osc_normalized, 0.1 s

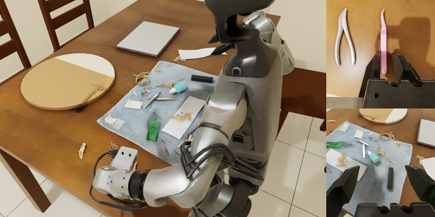R 178 -265 178, 72 38 -59, 45 -89 -2, 79. L 191 270 3, 9 -47 -88, -98 -21 1, 20. Camera -87 554 661, 37 -63 -68, -87 -50 0

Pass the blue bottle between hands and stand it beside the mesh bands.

[0.059, 0.049, -0.108, -0.052, 0.051, 0.143, -0.52, 0.009, -0.042, 0.072, -0.037, 0.021, 0.031, 0.51]
